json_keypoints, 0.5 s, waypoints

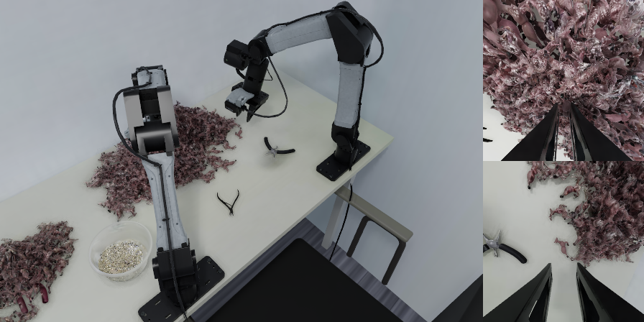R 303 -169 77, 7 25 -96, 96 24 13, 36. L 383 82 45, -1 1 -100, 92 -39 -1, 19. Camera -336 447 787, 50 -48 -72, -69 -73 0
{"right": {"points": [294.1, -199.1, 192.6, 275.5, -175.4, 73.1, 329.7, -161.9, 80.6]}, "left": {"points": [384.1, 81.2, 165.1, 401.4, 74.6, 44.9, 365.5, 89.8, 45.3]}}

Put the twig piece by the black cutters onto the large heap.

{"right": {"points": [325.1, -192.6, 172.7, 289.0, -169.7, 57.6, 338.0, -151.9, 57.6]}, "left": {"points": [405.4, 96.6, 188.7, 420.5, 90.4, 68.6, 388.6, 103.9, 68.9]}}
